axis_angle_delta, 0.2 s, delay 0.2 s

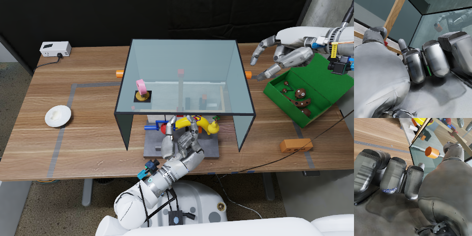R 412 -204 440, -17 47 -87, -97 8 23, 52, tips -67 -135 231, -65 -197 231, -28 -145 132, -7 -147 129, 13 -153 122. L 366 -4 305, 83 2 56, 3 -100 -1, 29, tips -67 148 218, -67 186 219, -33 152 123, -12 153 120, 8 160 113. Camera 33 31 868, 51 -3 -86, -7 -100 0

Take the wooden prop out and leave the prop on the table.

right position: 0.2 1.2 -0.2; rotation: 0.68 0.70 -0.20 8.7; gripper: 5.4; thumb: 0.0 0.0 0.0; index: 0.0 0.0 0.0; ring: 0.0 0.0 0.0
left position: 0.0 0.0 0.0; rotation: 0.01 -0.76 -0.64 0.1; gripper: 3.1; thumb: 0.0 0.1 0.0; index: 0.0 0.0 0.0; ring: 0.0 0.0 0.0
